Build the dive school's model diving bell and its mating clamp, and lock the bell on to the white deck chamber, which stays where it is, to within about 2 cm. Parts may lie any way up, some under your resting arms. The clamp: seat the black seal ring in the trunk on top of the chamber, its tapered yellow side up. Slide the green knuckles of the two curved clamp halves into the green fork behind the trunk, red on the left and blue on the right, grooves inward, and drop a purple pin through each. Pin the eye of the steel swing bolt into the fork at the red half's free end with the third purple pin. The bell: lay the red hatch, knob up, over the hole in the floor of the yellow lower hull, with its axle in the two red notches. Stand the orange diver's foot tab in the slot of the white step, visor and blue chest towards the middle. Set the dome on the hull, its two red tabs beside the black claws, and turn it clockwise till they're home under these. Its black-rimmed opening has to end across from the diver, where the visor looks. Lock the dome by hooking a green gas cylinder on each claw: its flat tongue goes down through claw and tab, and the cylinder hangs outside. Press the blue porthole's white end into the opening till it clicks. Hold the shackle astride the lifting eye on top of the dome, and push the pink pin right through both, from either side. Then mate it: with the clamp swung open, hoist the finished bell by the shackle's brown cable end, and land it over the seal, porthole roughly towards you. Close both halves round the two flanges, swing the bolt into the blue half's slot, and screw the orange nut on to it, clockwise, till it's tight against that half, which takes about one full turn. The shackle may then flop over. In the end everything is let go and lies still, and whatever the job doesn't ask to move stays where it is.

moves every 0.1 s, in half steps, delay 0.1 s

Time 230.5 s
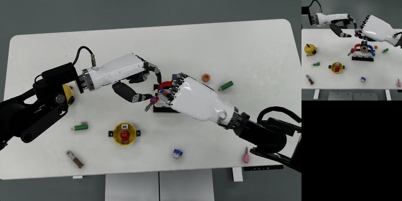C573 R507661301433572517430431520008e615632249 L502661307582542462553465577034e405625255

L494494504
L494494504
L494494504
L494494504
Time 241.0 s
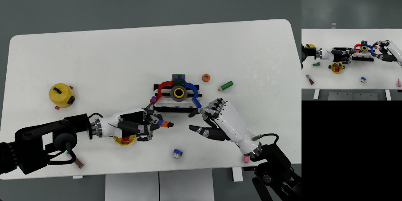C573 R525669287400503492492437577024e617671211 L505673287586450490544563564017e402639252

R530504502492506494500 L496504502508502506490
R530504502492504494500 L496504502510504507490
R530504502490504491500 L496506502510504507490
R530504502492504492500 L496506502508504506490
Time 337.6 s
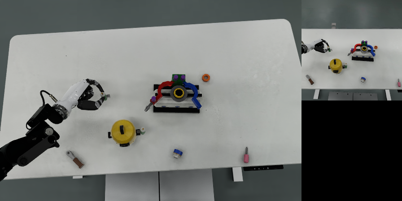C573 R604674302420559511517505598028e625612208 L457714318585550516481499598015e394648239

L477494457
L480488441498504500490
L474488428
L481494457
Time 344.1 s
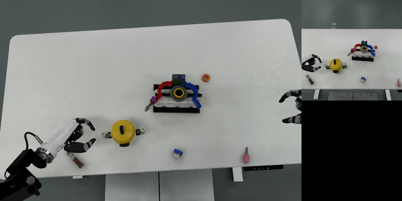C573 R592683298423564497496501600049e627620209 L453713287585551511488500599025e386637222

R476512497502492498500 L482484507
R478510497502492500500 L482482507
R478512495502490498500 L479480509
R474514492502488498500 L475478511
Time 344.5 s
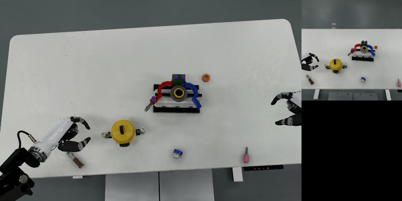C573 R587686297425566492489500599049e628624209 L449710287586551511488500599025e385633219

R474514492502488498500 L475476511
R474514492502490500500 L475476509
R472514494502490500500 L475478509
R474514494502490498500 L475478509
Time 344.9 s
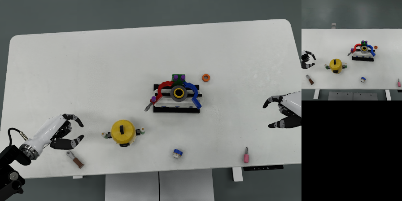C573 R582689296427567487481498598049e628627210 L444706289586551511488500599025e385630216

R474514494502490498500 L475478511
R476514493502490498500 L475476511
R474514492502488498500 L475476509
R474514494502488498500 L477476509
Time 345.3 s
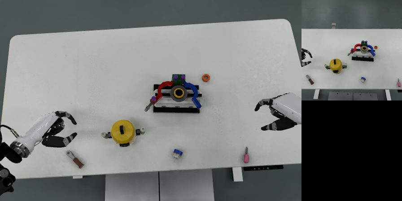C573 R578692295430569484475498597049e628631211 L440703290586551511488500599025e385627214

R472512494502490498500 L477476509
R472512492502490498500 L475476511
R476514493502490498500 L475478509
R476514495502488498500 L477478509
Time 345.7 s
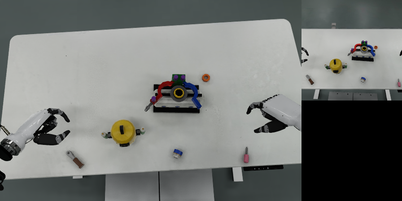C573 R573695293433571479467497594049e628635213 L435698291585551511488500599025e385624212

R474512494502488498500 L477476509
R472512494502490500500 L475476511
R472514492502490500500 L475476509
R474514492502488498500 L477476509
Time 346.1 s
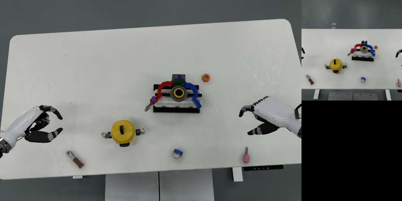C573 R569698292436572475460496592049e628639214 L431695292585551511488500599025e385623210

R474512494502488498500 L477476509
R474510494502490498500 L477476509
R472512494502490498500 L477476509
R474514494502490498500 L477476509
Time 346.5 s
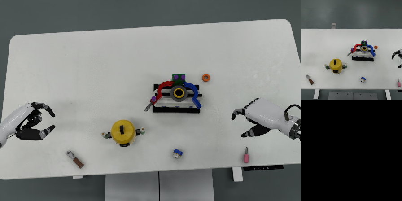C573 R564701290439574471453496588049e628642216 L426691293585551511488500599025e386621208

R474512494502488498500 L477476509
R474512492502488498500 L477476509
R474512494502490498500 L477476509
R472512494502490498500 L477474509
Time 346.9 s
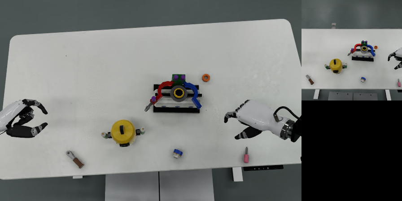C573 R560704289443576468447496584049e627646219 L422687294585551511488500599025e386620207

R474512494502490498500 L477476509
R474512494502488498500 L488484505
R474514492502488498500 L496492504
R472514494502488498500 L500494502
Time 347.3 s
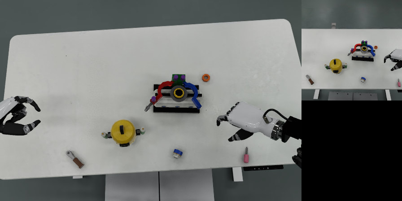C573 R555707288448578465440496580049e626649222 L419685295585551511487500599025e386620206

R472514494502488498500 L500494502
R472512494502488498500 L502496502
R474512494502490498500 L502496502
R478510497502492500500
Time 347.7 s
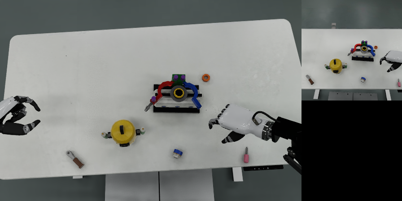C573 R551710286452579462434496575049e624652224 L419684295585551511487500599025e386620206

R478512495502490498500
R476514495502488498500
R472512494502488498500
R472512494502490498500
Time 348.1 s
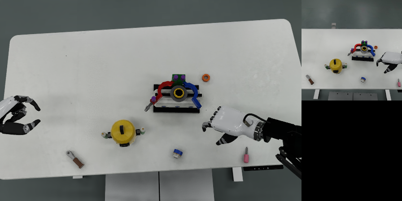C573 R546713285456580460429496570049e623654227 L419684295585551511487500599025e386620206

R472514494502490498500
R474514494502488498500
R478510495502490498500
R478510497502492498500
